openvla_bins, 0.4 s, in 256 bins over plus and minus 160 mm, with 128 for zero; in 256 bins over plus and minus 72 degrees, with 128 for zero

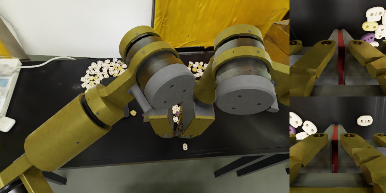R 104 106 570, -8 51 86, -4 86 -51, 0. L 74 105 571, 23 51 83, 6 -86 51, 0. Camera 559, 2 -51 -86

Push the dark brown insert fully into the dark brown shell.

126 128 128 128 128 128 0 128 129 128 127 128 128 0
